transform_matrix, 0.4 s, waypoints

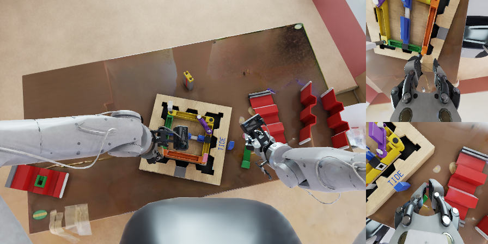R 433 -209 54, 58 40 -71, 58 -81 1, 6. L 340 99 147, 2 -25 -97, -100 -8 0, 25. Camera 190 16 1005, 28 1 -96, 4 -100 0
right matrix: 0.573 0.580 0.579 0.433 0.415 -0.815 0.405 -0.209 0.706 0.008 -0.708 0.054; gripper: 0.006
left matrix: 0.075 -0.997 0.021 0.340 -0.964 -0.078 -0.254 0.099 0.254 -0.001 -0.967 0.147; gripper: 0.025

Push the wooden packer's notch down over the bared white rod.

right matrix: 0.572 0.579 0.581 0.435 0.415 -0.815 0.404 -0.209 0.708 0.010 -0.707 0.055; gripper: 0.000
left matrix: -0.146 -0.989 -0.038 0.413 -0.957 0.151 -0.249 -0.014 0.252 0.000 -0.968 0.149; gripper: 0.000
